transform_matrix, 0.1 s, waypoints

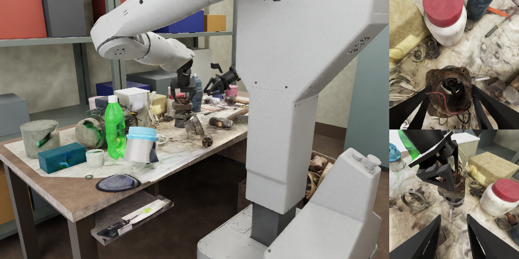R 467 -152 153, 41 77 -49, 88 -47 0, 44. L 521 -43 132, 36 -30 -89, -64 -77 0, 67. Camera -489 942 463, 65 -69 -32, -73 -69 0
right matrix: 0.230 0.884 0.407 0.467 0.434 -0.467 0.770 -0.152 0.871 -0.001 -0.491 0.153; gripper: 0.044
left matrix: 0.679 -0.643 0.355 0.521 -0.570 -0.766 -0.296 -0.043 0.462 -0.002 -0.887 0.132; gripper: 0.067

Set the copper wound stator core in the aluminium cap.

right matrix: 0.230 0.884 0.406 0.467 0.434 -0.467 0.770 -0.152 0.871 -0.001 -0.491 0.152; gripper: 0.045
left matrix: 0.666 -0.644 0.378 0.532 -0.561 -0.765 -0.315 -0.048 0.492 -0.002 -0.871 0.137; gripper: 0.025
